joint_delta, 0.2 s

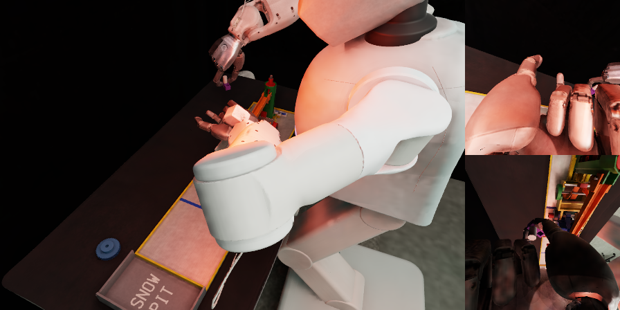R joints 106 -57 -24 93 -124 7 24, 481 -232 192, 13 -14 -98, -74 -67 -1, 15, tips -49 -81 194, -47 -105 195, -28 -77 96, -8 -81 90, 9 -89 81. L joints 109 -55 -44 132 126 24 6, 419 60 264, 97 -17 19, -12 -96 -27, 47, tips -57 65 197, -55 122 198, -29 79 95, -10 81 92, 9 87 82. Camera 94 682 765, 27 -68 -68, -93 -36 0

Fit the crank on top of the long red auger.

R523470485516492516501485m500500500 L500500500500500500500503t500500500i500499500r500500500l500500500
